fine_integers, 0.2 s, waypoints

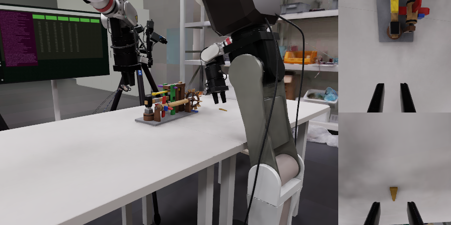R 236 -301 44, -39 9 -92, -22 -98 0, 40. L 292 227 183, 2 -13 -99, -99 -12 0, 22. Camera -592 821 316, 72 -66 -24, -68 -74 0
23591,-30133,4424,-30137,3382,6239,3963,29200,22697,18327,22891,-20216,1459,2178

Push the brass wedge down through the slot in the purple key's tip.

23807,-30092,4446,-30129,3344,6194,3990,29196,22711,18335,22887,-20218,1456,2166
